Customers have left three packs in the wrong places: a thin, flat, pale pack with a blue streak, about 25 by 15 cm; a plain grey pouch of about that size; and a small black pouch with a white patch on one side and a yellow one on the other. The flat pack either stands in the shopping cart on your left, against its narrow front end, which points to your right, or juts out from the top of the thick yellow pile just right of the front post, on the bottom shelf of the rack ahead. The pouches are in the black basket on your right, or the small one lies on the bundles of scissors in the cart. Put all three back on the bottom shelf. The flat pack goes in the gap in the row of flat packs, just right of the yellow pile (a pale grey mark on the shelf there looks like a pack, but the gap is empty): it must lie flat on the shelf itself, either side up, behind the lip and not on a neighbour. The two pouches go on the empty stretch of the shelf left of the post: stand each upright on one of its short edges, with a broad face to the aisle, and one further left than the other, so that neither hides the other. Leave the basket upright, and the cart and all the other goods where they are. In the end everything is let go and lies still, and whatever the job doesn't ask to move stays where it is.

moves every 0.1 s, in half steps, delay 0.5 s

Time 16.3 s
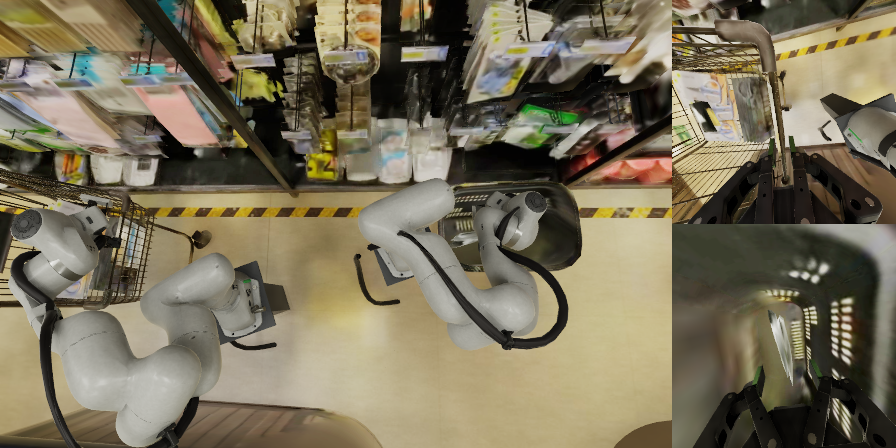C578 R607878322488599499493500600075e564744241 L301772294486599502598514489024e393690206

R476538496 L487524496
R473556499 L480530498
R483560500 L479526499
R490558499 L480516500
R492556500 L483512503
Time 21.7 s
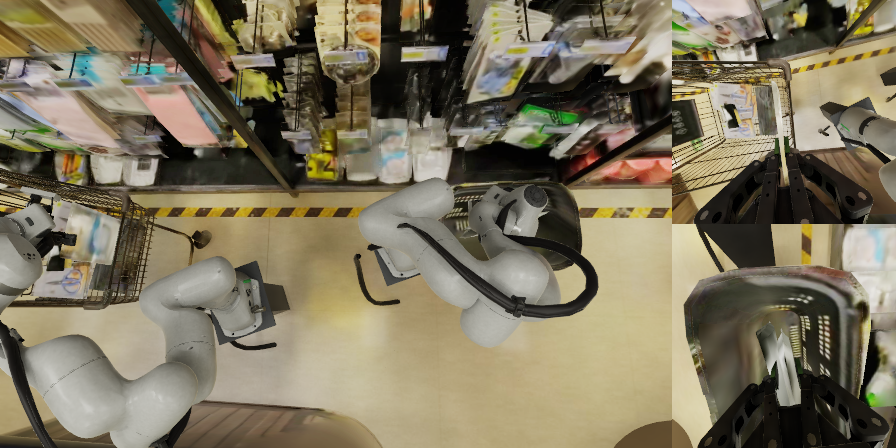C578 R599851321489599500493499600031e557706252 L296734293488598515598514489009e388694200

R494432497 L509454503
R496478502e481510485 L504486504
R499506504e510510493 L500506506
R503500506 L497500506
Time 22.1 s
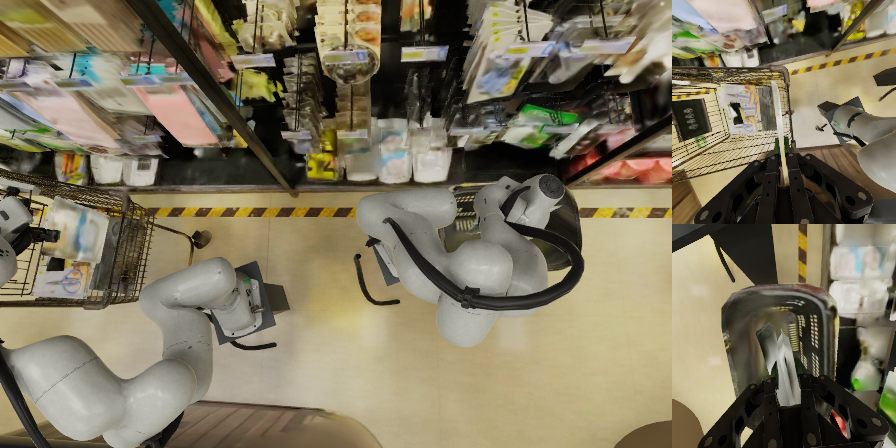C578 R599830321489599500493499600031e542693254 L298720293488598515598514489009e387692202

L499496501
L500498500
hold
hold
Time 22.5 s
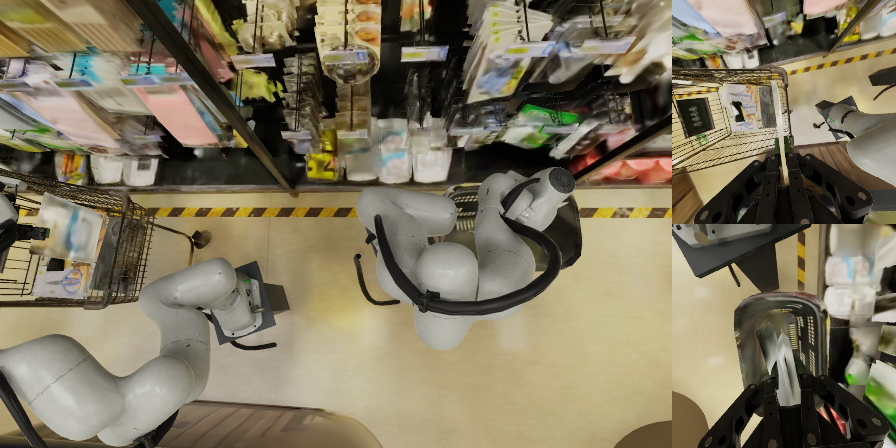C578 R598818321488599500493499600031e530691253 L299712293488598515598513489009e386690204

hold
R503496506496512496490 L524516512496504496492
R504494510491524495490 L546534522491504492492
R505494513491522495490 L547536526491504492492
R505494513493522493490 L543534524491504492492
R505494513493524493490 L547536523491504492492
R502494513493522493490 L552542527490504493492
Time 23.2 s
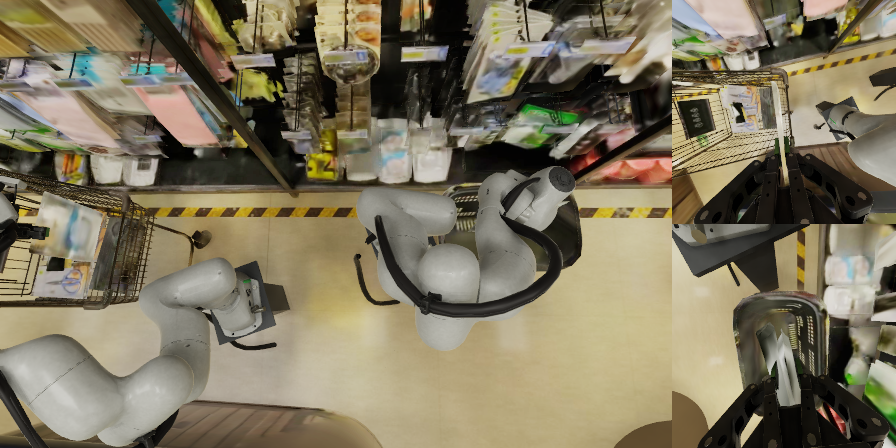C578 R599818321489599499497500600031e531691253 L301713293490598515598512487009e386690204

R502494513493522493490e505488515 L544542529491504495492
R503492514494524492490e502490513 L542544529490506496492
R503494511494524492490 L542546529490506496492
R504494510494524492490 L543548530490506499492
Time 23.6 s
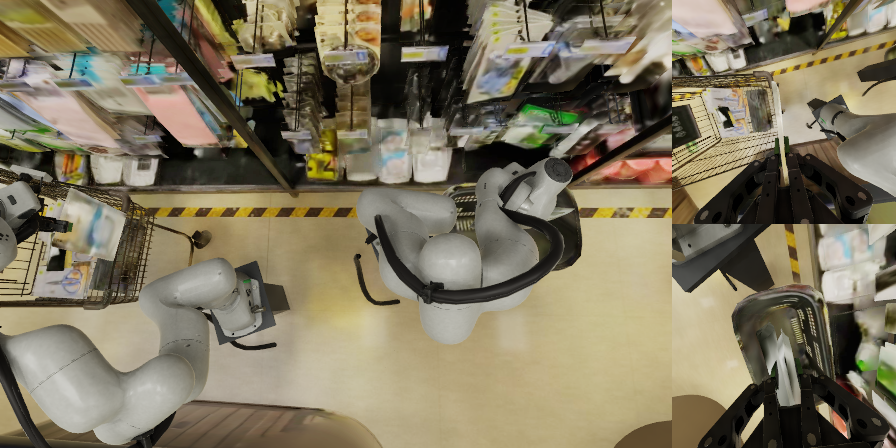C578 R599817324493600495515506599031e532687257 L311721298497600508599504483009e386689205

R504494510494524492490 L540548527492508500492
R503494511496524493490 L540548527492508500492
R500494511497524492490 L539548529490506502492
R502494510497524492490 L537550527490506502492
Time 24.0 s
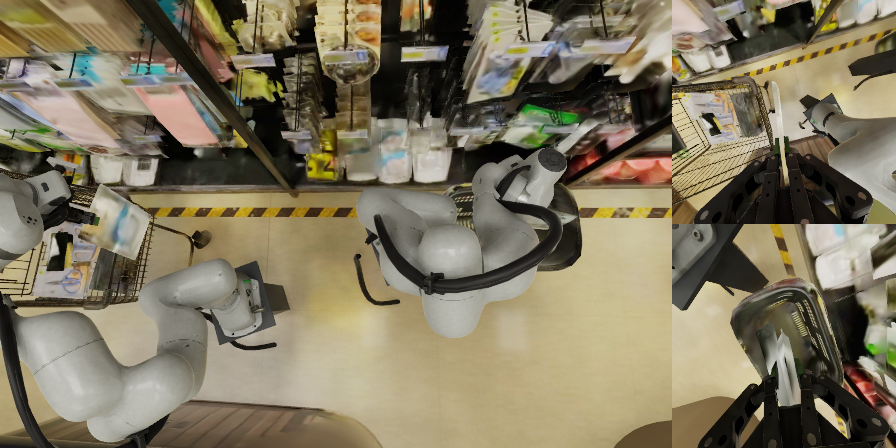C578 R600815326497600491533509594031e532685261 L321731304501600500598499479009e385688206

R503494508497524492490 L537552527490508502492
R504494507497524492490e500494508 L536552526492508503492
R504492510497524492490e500496506 L536550526492508506492
R503492508497524492490 L539552526492508506492
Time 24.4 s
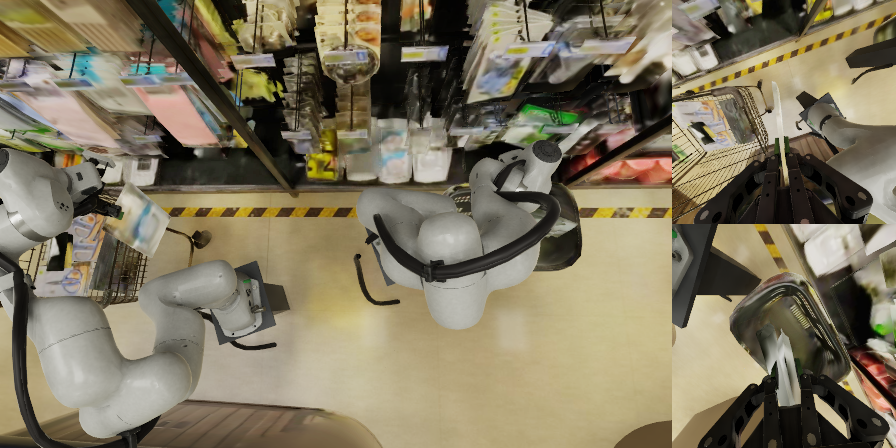C578 R601814328501599488550510586031e533682265 L329741309501600493596497473009e383686208

R503492508498524493490 L537552525494508506492
R503494506500524492490 L539552523493510507492
R504494507500524492490 L539552520493510507492
R503494508500524492490 L537554522493510507492
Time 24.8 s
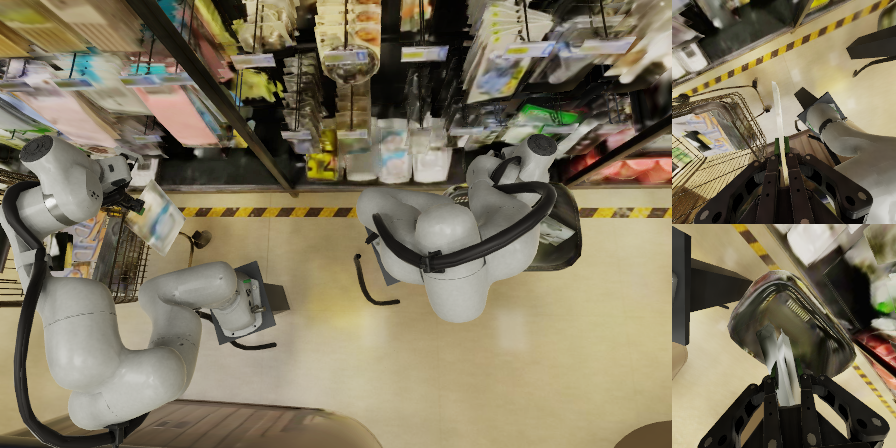C578 R601813330505599486566508575031e532680268 L337752315497599486594498467009e381683212

R503494508498524493490 L537554522496510507492
R503494508501524493490 L540552519495510509492
R504494507501524493490 L540552519495510509492
R504494507501524493490 L541552520497510509492
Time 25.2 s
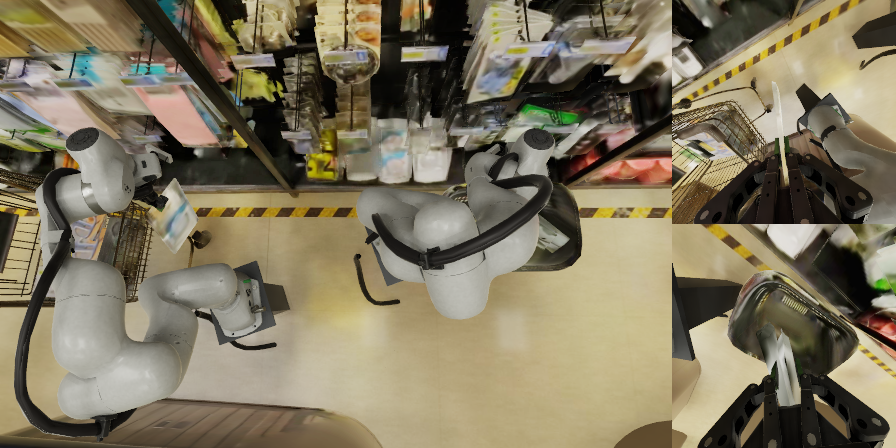C578 R602812331507599485577504563031e532679269 L344762319493598481592500461009e379680216

R502494507501524493490 L541552517497510509492
R503492508501524493490e500498503 L544552515497512509492
R502494507501526493490 L543552516497512509492
R502494507501524493490 L543550516499510510492
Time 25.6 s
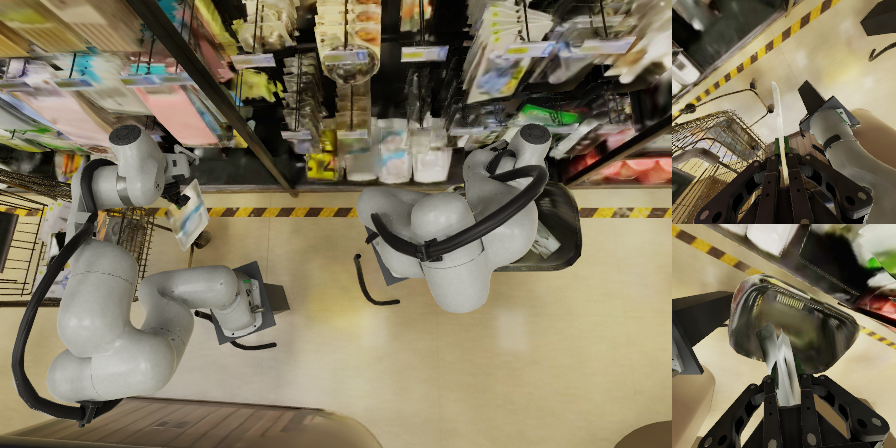C578 R602810333510598483589499546031e531677273 L353774323485596477588503453009e377676223

R503492508501524493490 L543548513499512510492
R503492506504526493490 L544548515500514508492
R502492507504524493490 L544550515500512508492
R500492506504524496490 L544548515502512510492
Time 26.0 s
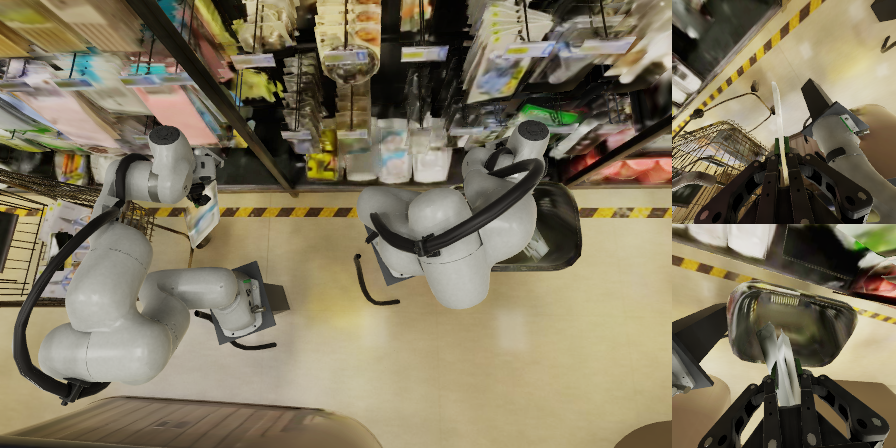C578 R603809335512598483596493528031e531676274 L362785327477595477583507445009e376672232

R497492509504524496490 L547546515502512510492
R502492507504524496490 L550544514502512507492
R500490508503524494490 L548542516503512506492
R500490508504524496490 L549542519504512504492
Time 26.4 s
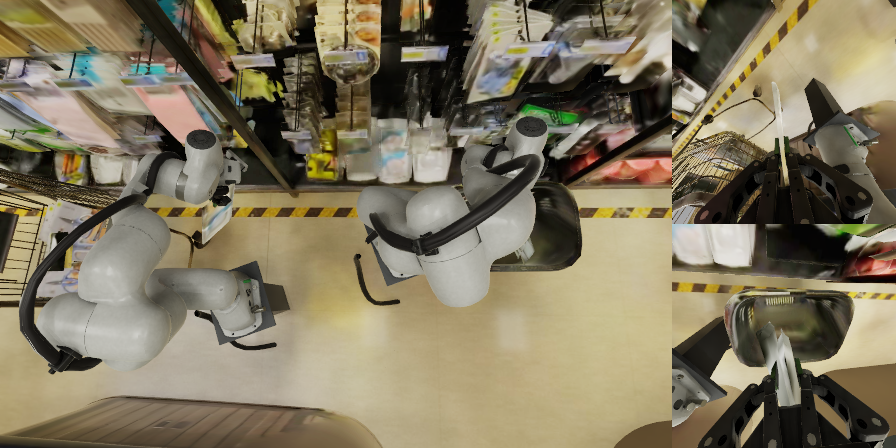C578 R603808337514598483599487510031e530676275 L372796330470593479577511437009e377669243

R500490508506524494490e497504492 L548540516504512507492
R500490506507524496490e497504489 L550540520504512504492
R499488507506524497490 L553540523506512503492
R497488506504524496490 L550538520506510503492
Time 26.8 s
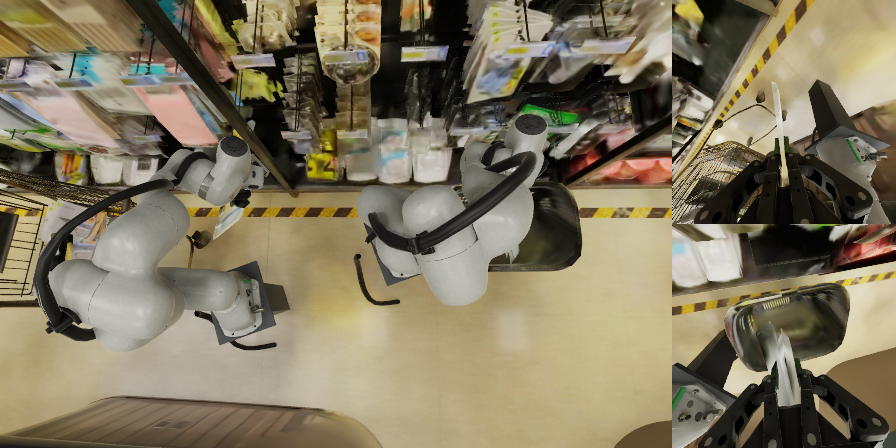C578 R603806338514598484598484491031e529676275 L383806333464592483570515431009e380668256

R497486509504524496490 L551538519506510503492
R496488507506526497490 L554536521507512501492
R496486507507524498490 L553536523507512501492
R495486509507524498490 L551536521509512503492
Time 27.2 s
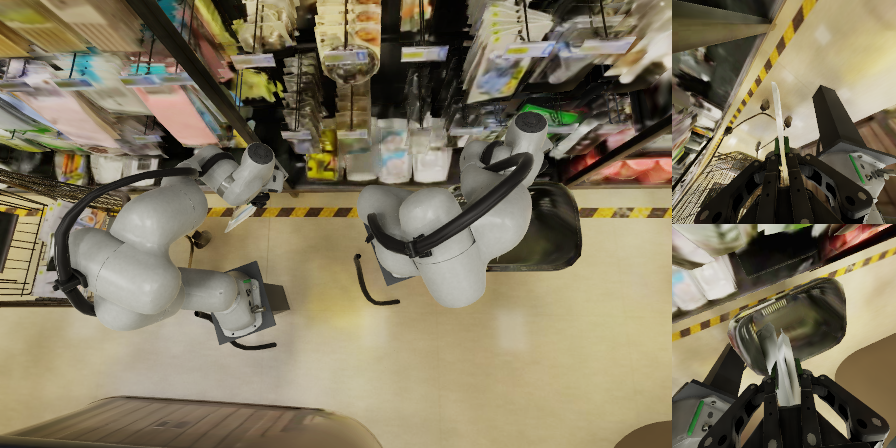C578 R603804340515598486594482472031e527676274 L394814337461591490564519425009e383669268

R495484509507524498490 L556536523510512501492
R493484507507524498490 L556534523511512500492
R493482510507524498490 L554534524510512498492
R492484512508524500490 L554534524511512497492
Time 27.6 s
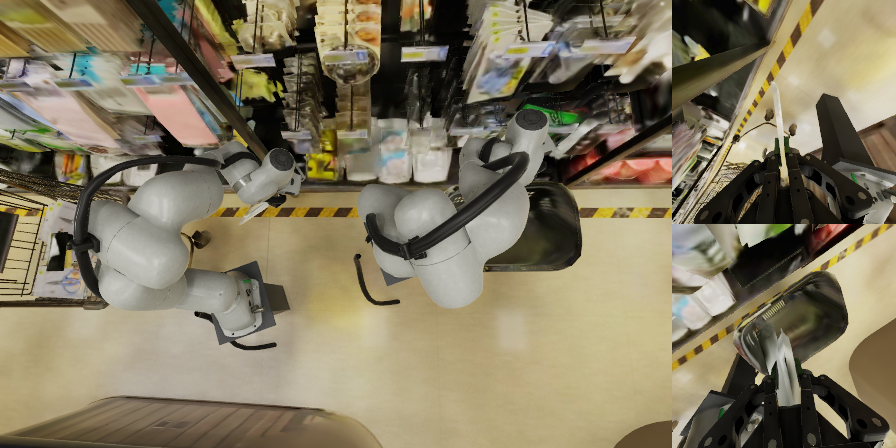C578 R602802342515598487587480454031e526676273 L405822340459591497557523421009e386672281

R490482513508524500490e494510480 L554534524513512498492
R490480513508524500490e494512478 L556534523514514500492
R488478513507524501490 L556532526514514500492
R488480516507524501490 L557532527514514497492
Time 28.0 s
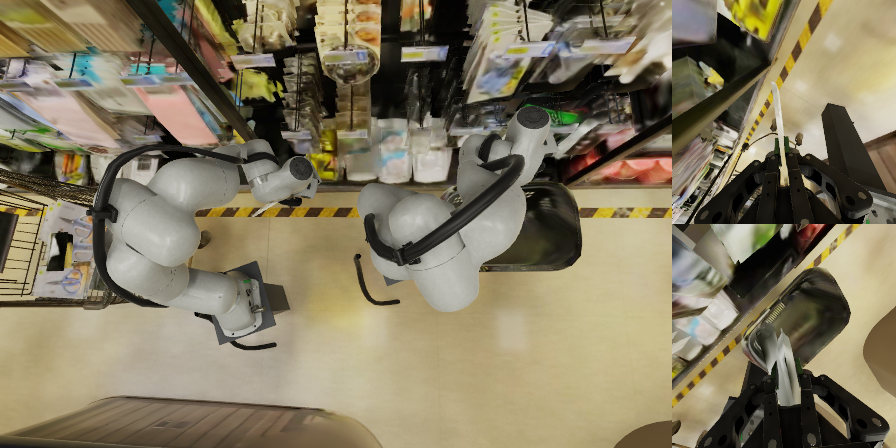C578 R601798344515598490576482438031e524677271 L417829345460591507550528418009e390676292

R486476517507524501490 L554532527515516495492
R485474516508524500490 L554532527517516497492
R481472517510524501490 L554534527518516498492
R479472519509524503490 L557534530518518498492
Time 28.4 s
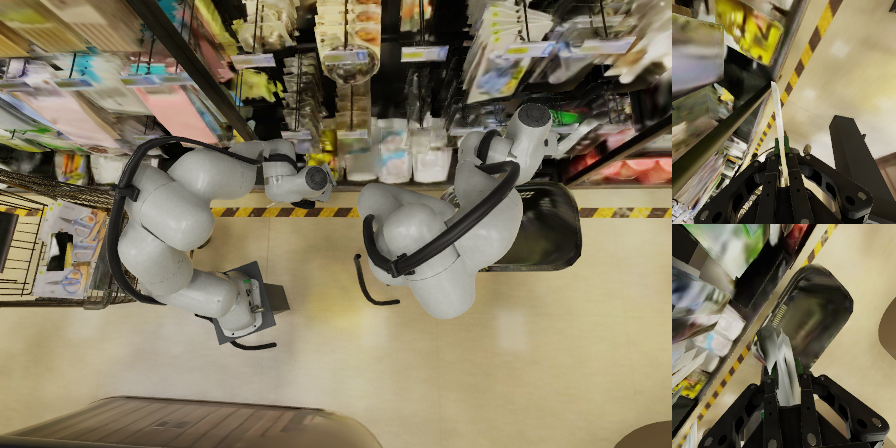C578 R599795347514599494563487424031e522679268 L429836350463591519542534416009e395682300

R472468520507524504490 L554534533520518497492
R471464522507524504490 L553534531520518497492
R461460518509522505490 L550534534521520498492
R456460514507522507490 L549536536523522497492e536544520
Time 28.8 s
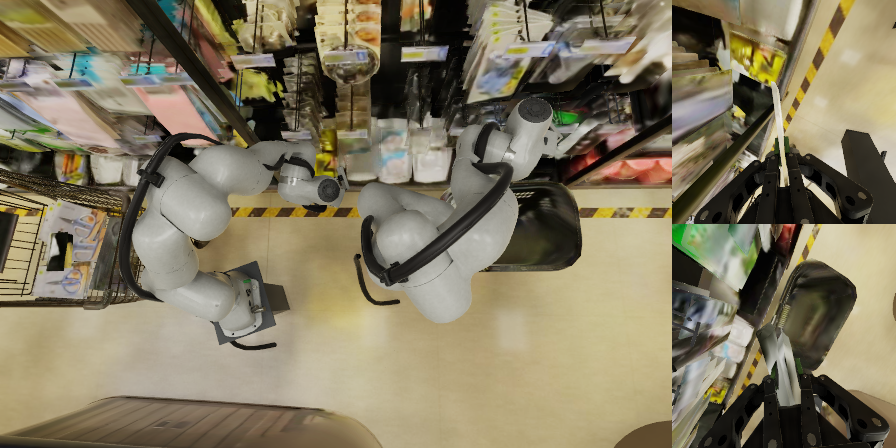C578 R597790351513599498548492413031e519680265 L441843355468589532533542416009e402688305

R452462504503518508490 L549536539524524495492e534546519
R452468498500514508490 L546538539523524497492
R460474492499510507490e489526471 L548538540524524498492
R464478491500506506490e494526472 L549538539525524497492
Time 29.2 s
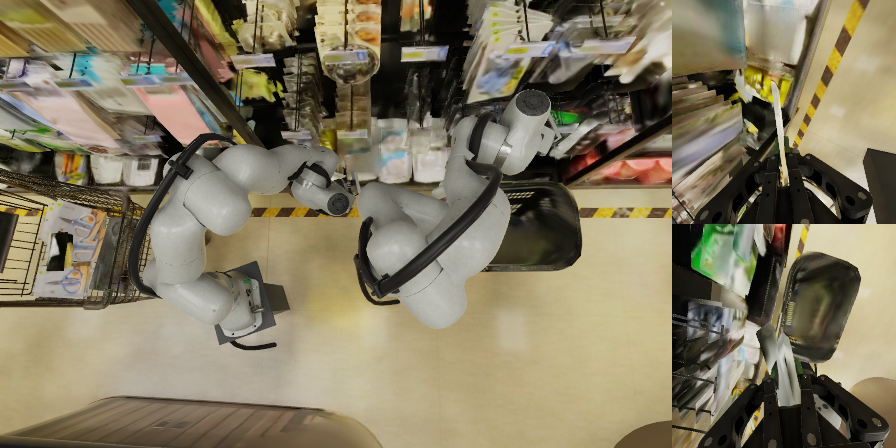C578 R591783355510599502532498405031e516683262 L452850361475584548522553418009e411697310

R467484491500504506490 L546538539525524494492
R469484492499504507490 L543538541524524492492
R473486491497504506490 L543536544522524494492
R474486489 L543536544522522494492
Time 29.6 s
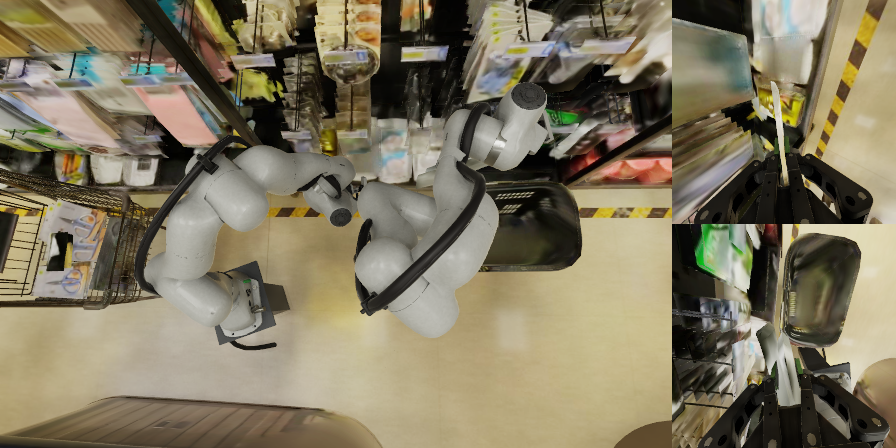C578 R582776355506600502521501402031e512687256 L462858369487575565509566425009e418707313

R476488491500502503490 L541536544521516492492
R474490489500502506490 L539538546520514491492
R479492491 L531546546515510493492
R480492492499502504490 L524550545514508491492
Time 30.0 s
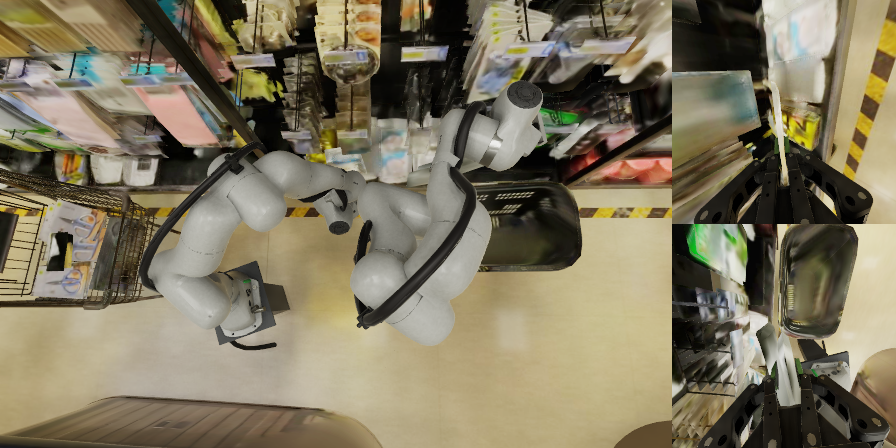C578 R576773353503600501518500402031e510691252 L470865376500565576501576435009e424717315

R480492492 L516552538513506493492
R480492492e498518484 L512552534513504495492
R483492492502500504490e500520483 L506550525511502497492
R481494493 L506548520511502497492
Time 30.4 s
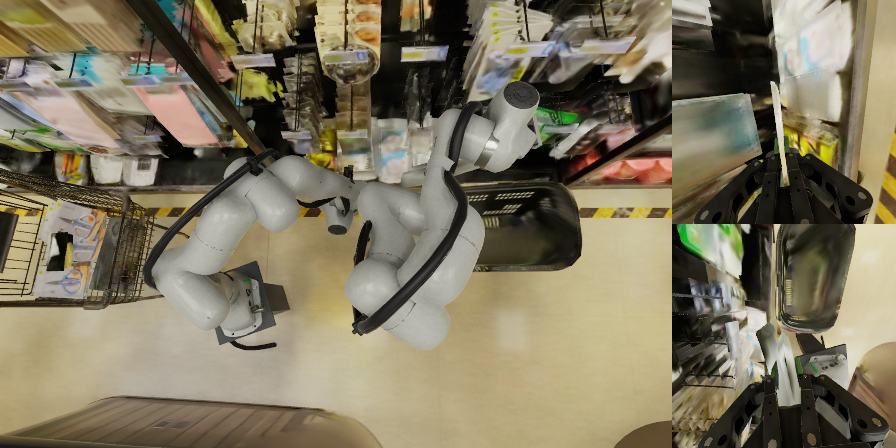C578 R571771351500600500517500401031e508695249 L478875387512552585498585448009e429732317

R489498497 L502544513510502498492
R493498502 L499540510509500503492
R496498502 L499534507506500503492
R497498503 L499528507506500503492
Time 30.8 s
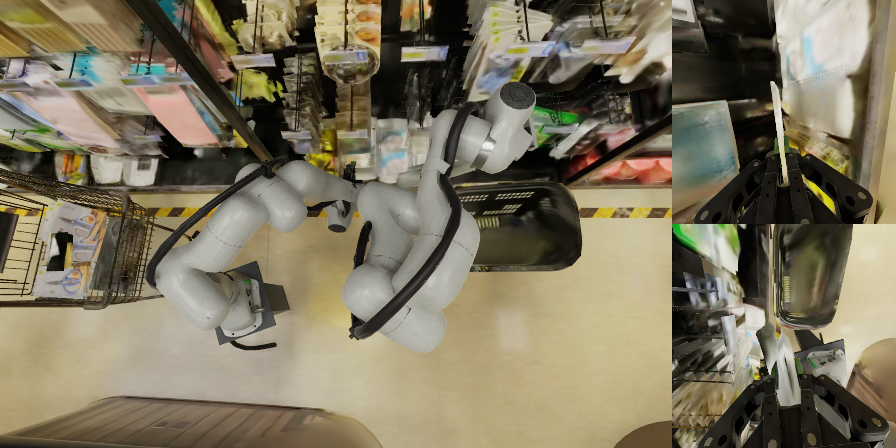C578 R568770349499600499516500401031e507697247 L479886394516544588500590455009e430747318

L499516504
L500514503
L504510504
R497498503 L503512506
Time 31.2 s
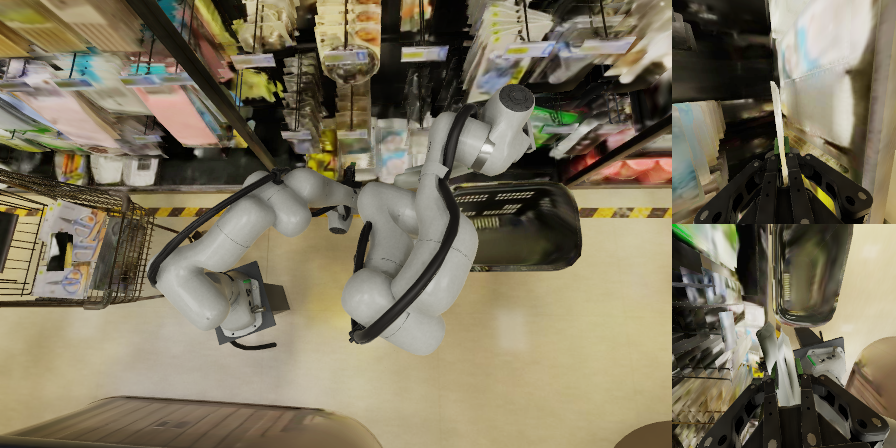C578 R567770348498600500516500401031e506699246 L478896396515539591500592460009e431759318

Re514504494 L502510504
Re514506494 L503508506
L504510507
L504514507
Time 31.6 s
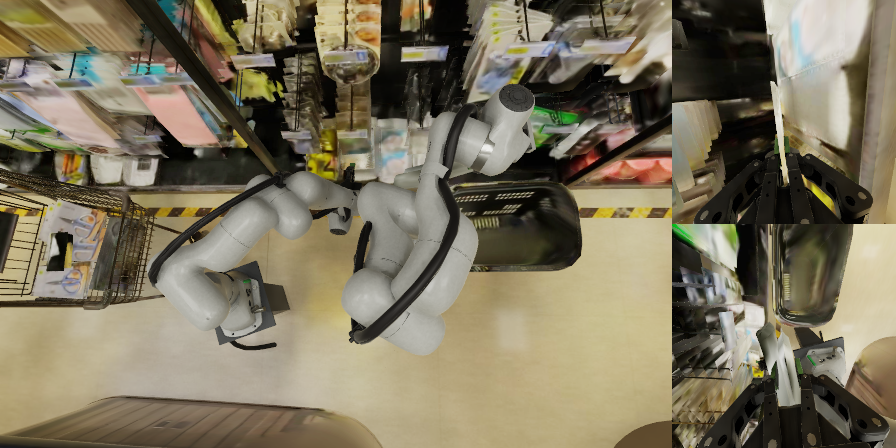C578 R567770349498600500516500401031e507699246 L477899397515538591499592462009e430764317

R501500496 L504510504
R501500496 L506502503
L504496501
L504498501
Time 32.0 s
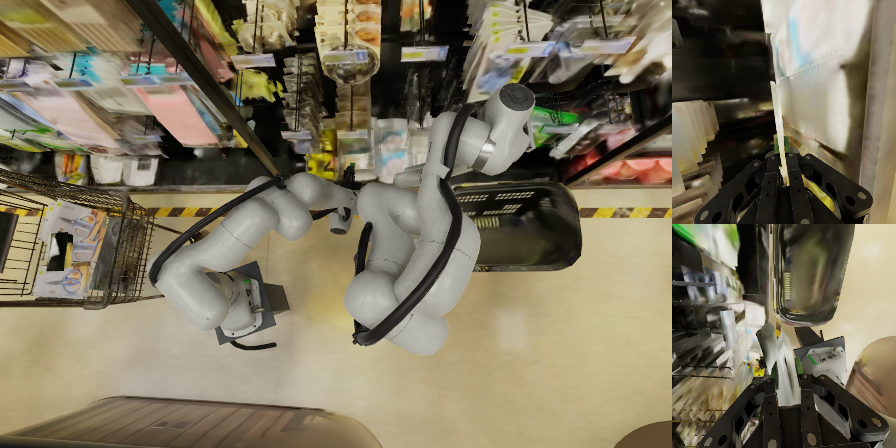C578 R566770349497600500516500401031e508699245 L477901398515538591499592462009e430767317

L503498500
L503498500
L504498498
L504498498
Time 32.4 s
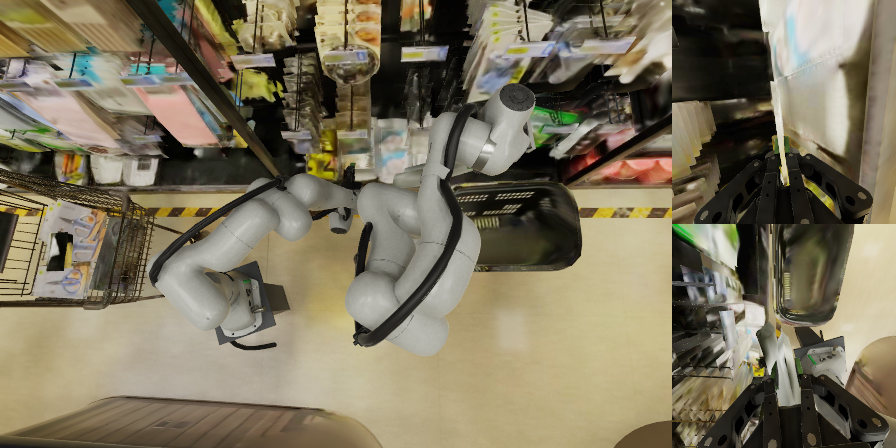C578 R566769349498600500516500401031e508700245 L477903399515538591499592462009e429769316

L503498500
L503498500
L503498500
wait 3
L501504496484500499538
L500512494469500501538
L498516496459500502536
L497520494459498502526
L498532484463498501516
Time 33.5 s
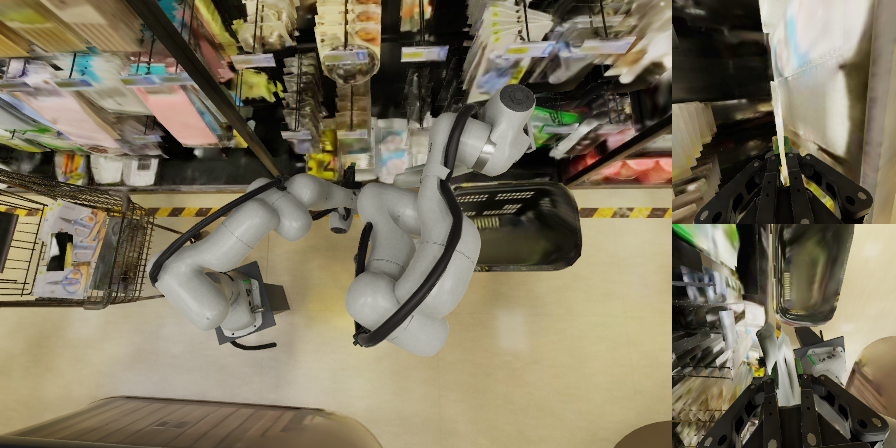C578 R567770349498600500516500401031e508700245 L478903399515538591499592462009e428767317

L502534483469500501507
L502536483473500502500
L501536484475500501500
L503512486486500500500
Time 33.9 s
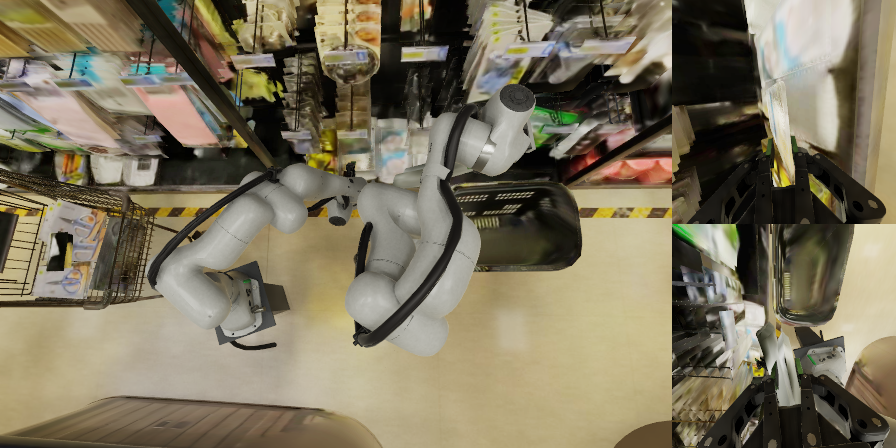C578 R567770349498600500516500401031e508700245 L477906397515560578499579439040e425764321

L501494484
L504474473
L502462469
L496446466
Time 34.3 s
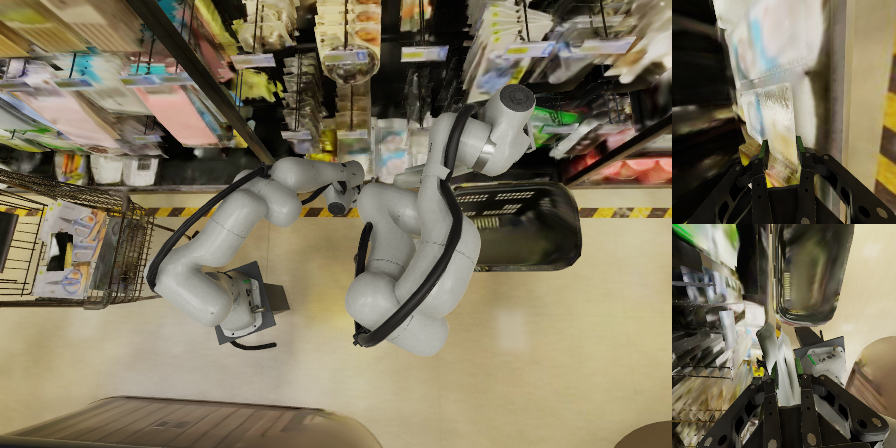C578 R567770349498600500516500401031e508700245 L477912394515575565498565424047e421765324

L495434462
L498440465
L498454470
L497484483
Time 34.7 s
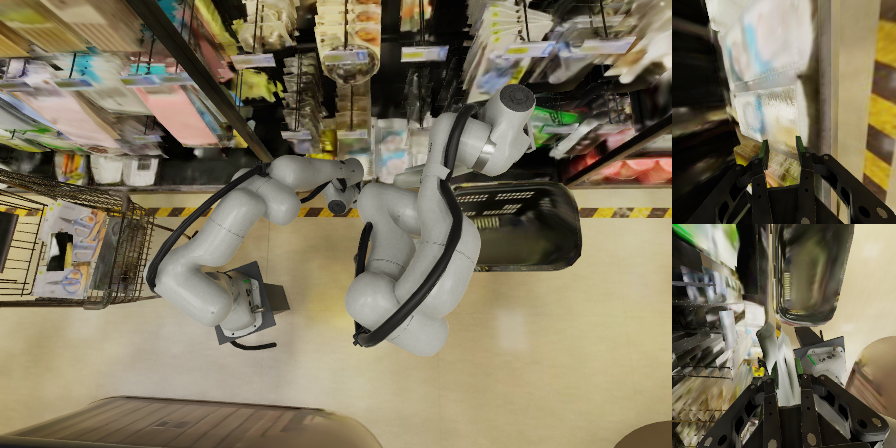C578 R567770349498600500516500401031e508700245 L478908390515576563498564423047e421760325

L497498494
hold
L501504499
L500504497
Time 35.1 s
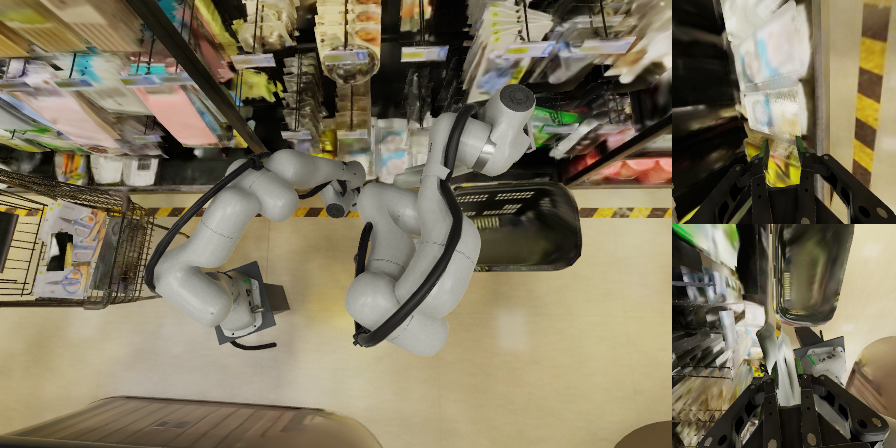C578 R567770349498600500516500401031e508700245 L478897384515576563498564423047e423747325

L501504499
hold
hold
L500504497
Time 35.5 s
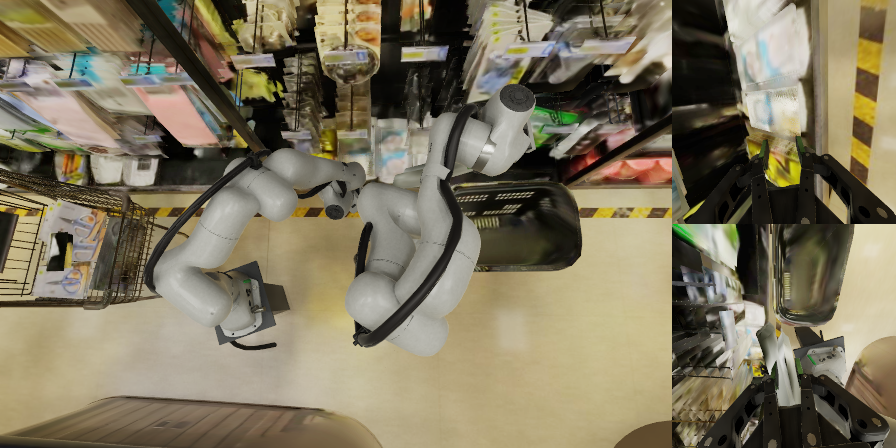C578 R567770349498600500516500401031e508700245 L477895383514576563498564423047e423744325

hold
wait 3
L490480482497492503530
R500498500 L477458464494486506530
L477454467496488507527
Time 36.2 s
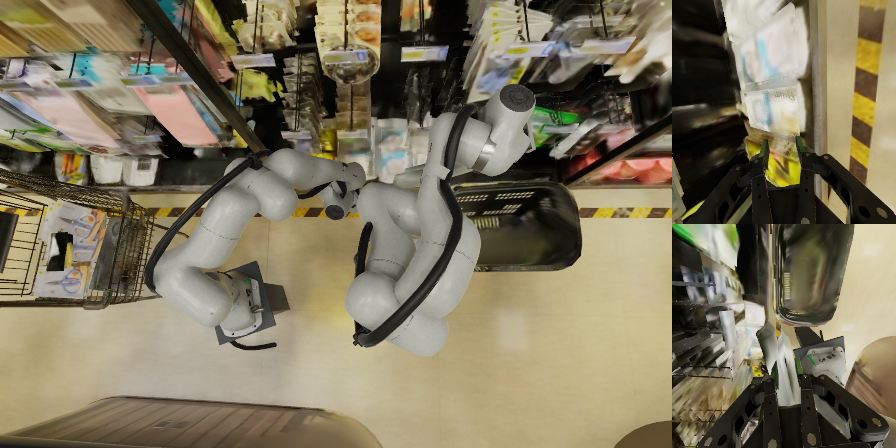C578 R567770349498600500516500401031e508700245 L477895383514576563498564423047e423744325

L474452475499488507517
L463456478497484509507
L458440474496482510500
L476452482496488507500
L474456484496488507500
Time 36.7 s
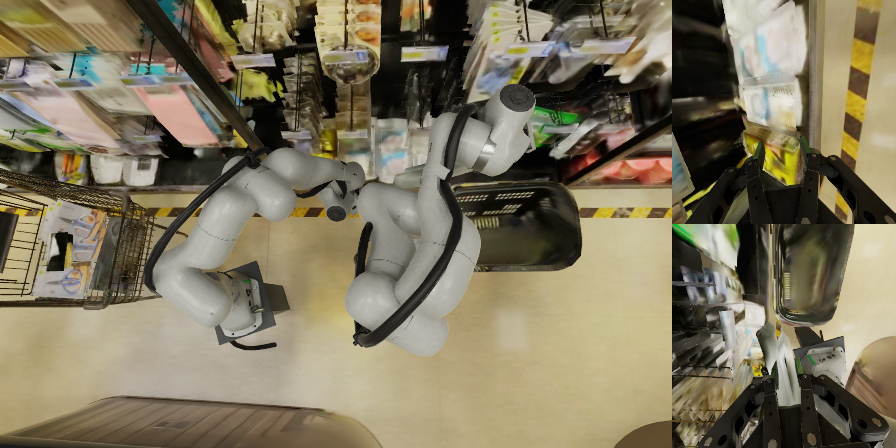C578 R567770349498600500516500401031e508700245 L475889378509578562502562421069e423737323

L466454484496486507500
Re513504495 L460432484496484507500
Re514504494 L474450489499488504500
R499498501 L471460489497490506500
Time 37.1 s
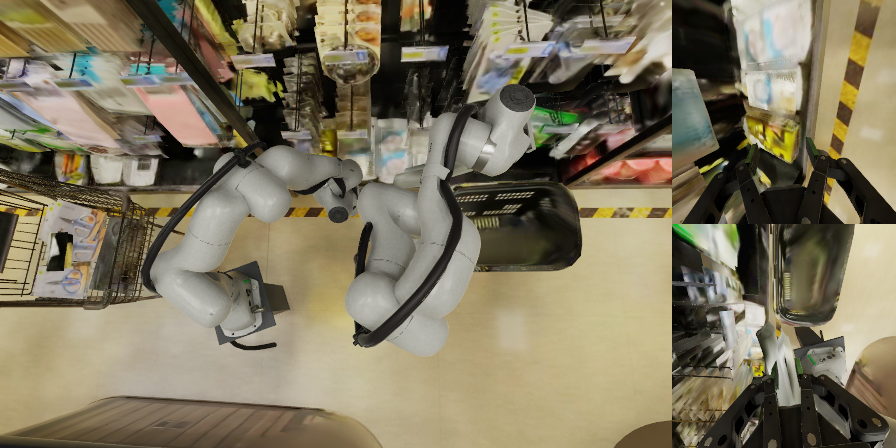C578 R567769349498600500516500401031e508700245 L469879374498580560507560420076e422725321

L467456488497488506500
L462430488496484507500
L473448491497490506500
L471458489496490504500
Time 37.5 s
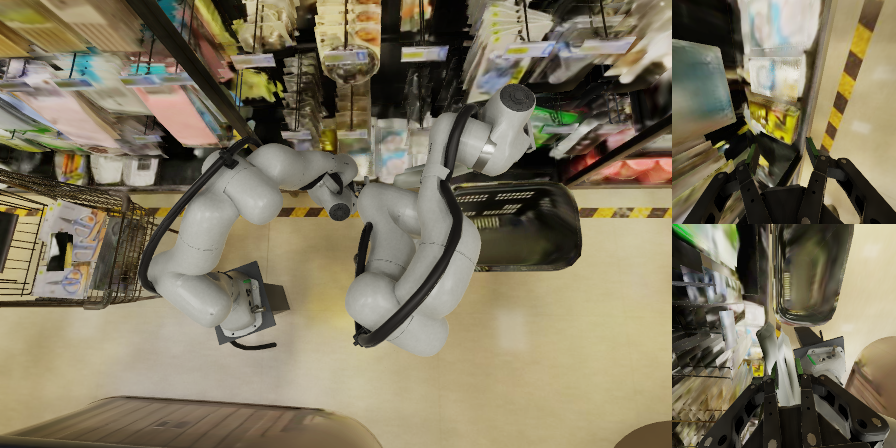C578 R567769348498600500516500401031e508700244 L463868372490581558513559420076e419714317

L466456489497488503500
L462432491497486506500
L473448491499492504500
R494496500e514506494 L474458486496492504500
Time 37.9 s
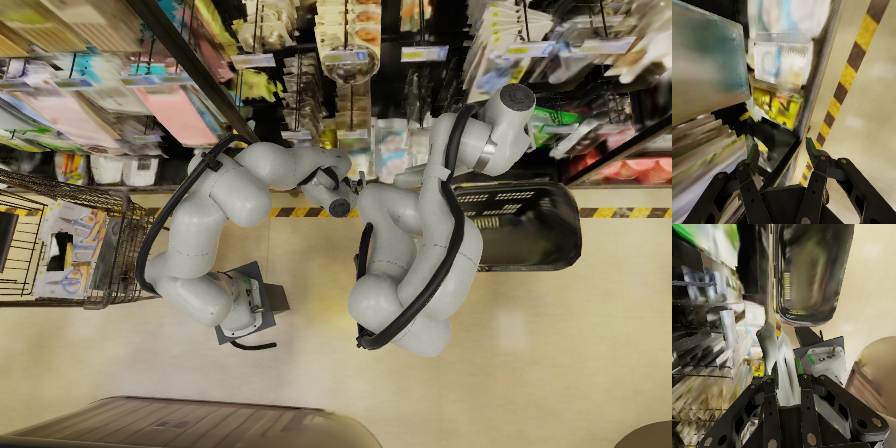C578 R566769349498600500516500401031e509701244 L457858370482582555518558420076e415705314

R489494500499500501490e515508493 L467454488496488504500
R483490500 L460432492496488504500
R490494502 L474450492497492503500
R479486499497500503490 L474458486497492503500
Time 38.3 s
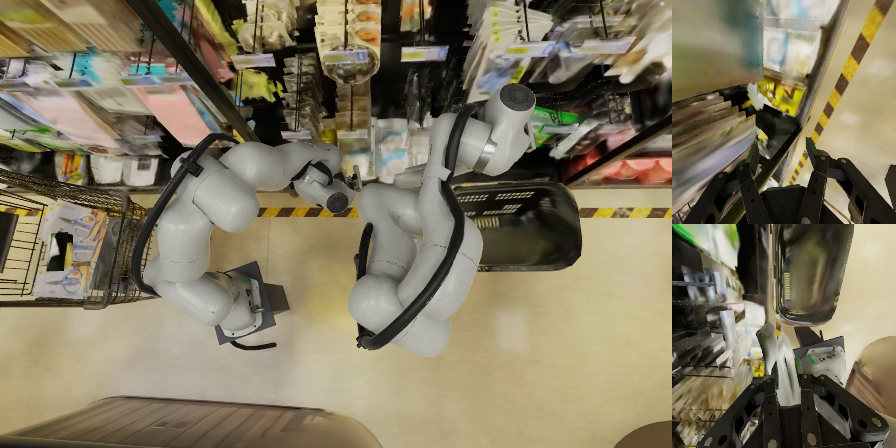C578 R566769349498600500516500401031e510701244 L451848369476582552523557421076e410696309

R463480498496500504490 L470452488497490503500
R453472500496498504490 L462432488497490503500
R469480501 L473452491497494503500
R472486498499500504490 L477460486496494504500
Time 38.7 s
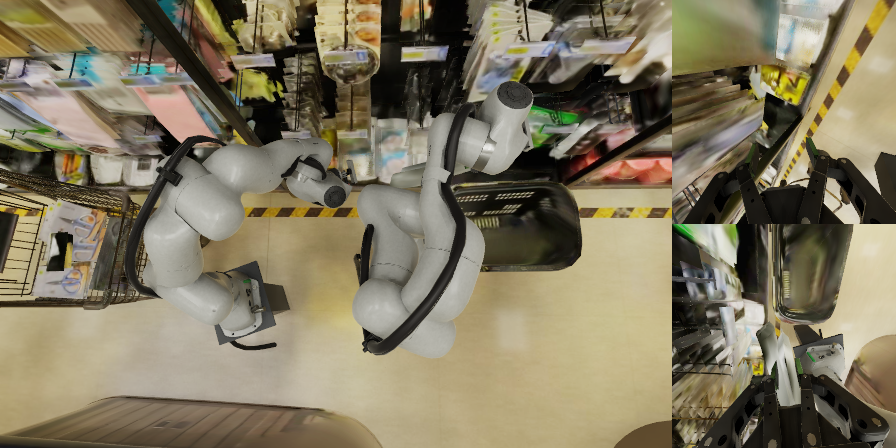C578 R564768349497600499516500401031e512702242 L445837368471582549528556422076e405688303

R466486498 L476452485496492504500
R458480498497500503490 L466428487497492503500
R470486499 L474448486
R472488501497500503490 L478460482496494502500
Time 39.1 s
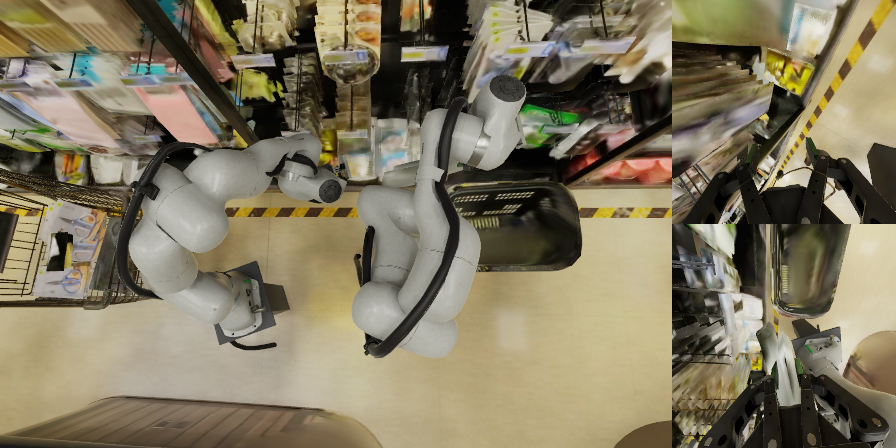C578 R557764348495600496517497402031e512704241 L439826366467583546531555423076e399681296

R465488499 L478454482494492503500
R456484497497498503490 L471428484496494504500
R470488496 L478450485
R472490498 L480460481496496502500
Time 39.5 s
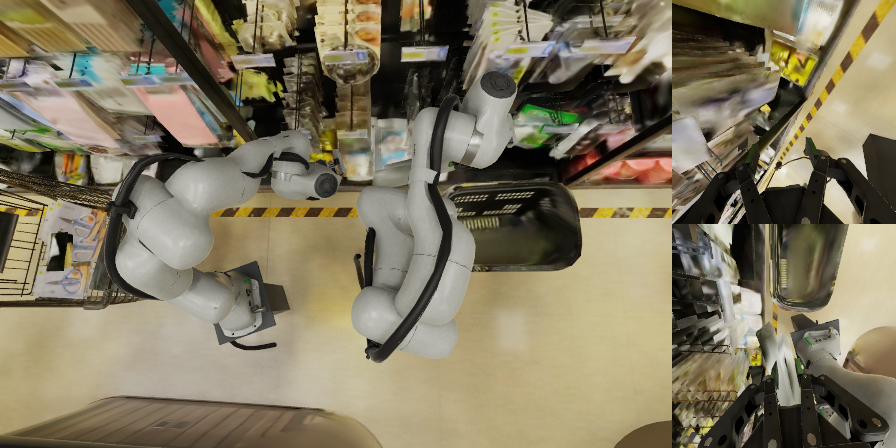C578 R550761348493600495517496402031e512706240 L434815364464582543534555424076e394675287

R463490498 L478454482494494500500
R452488495500500503490 L473430479494496500500
R469494498e508508494 L480450481
R470494499e511504497 L483460478494498497500
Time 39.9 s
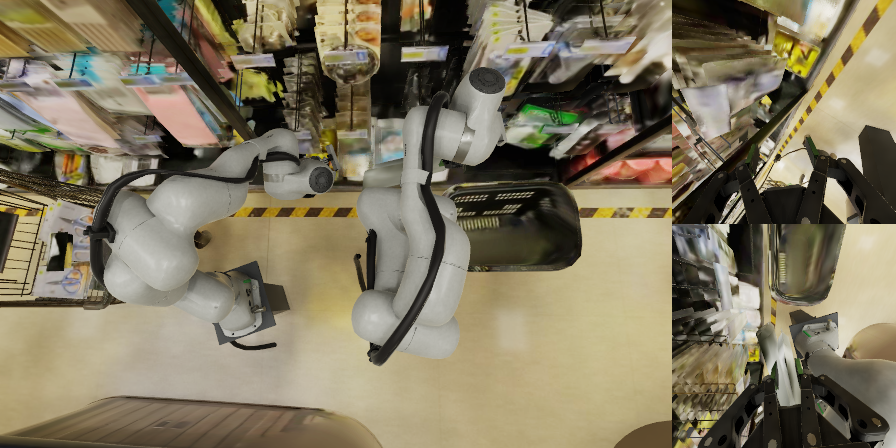C578 R544758347492599494518495402031e512707239 L430804362461583541536554424076e389671277

R463494498499500501490 L481454479491498497500
R452490495 L473432477491498497500
R469494498 L481454479
R470496499499500501490 L483462478494500497500
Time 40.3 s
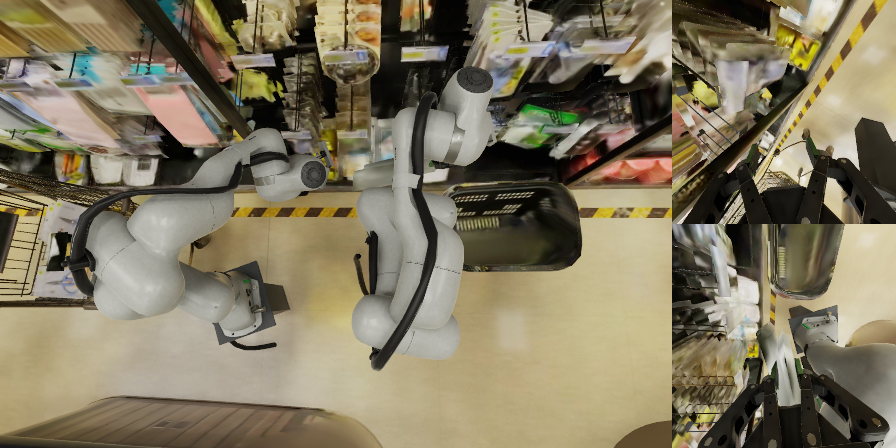C578 R537756346491599494518495402031e513709238 L426794360460583538537552423076e385669267

R463498498 L480456478491500495500
R452494495 L471432472491500492500
R467496496 L481454476494502494500
R470498496500498500490 L484464476493504493500
